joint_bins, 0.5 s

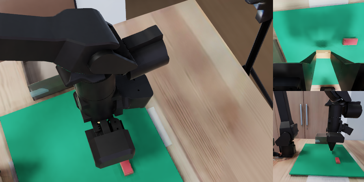R joints 4 84 49 -57 0 8, 219 16 44, -3 1 -100, -7 -100 -1, 27. Camera 153 -295 692, 20 47 -86, 92 -40 0

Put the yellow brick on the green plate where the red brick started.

145 142 138 132 128 145 58
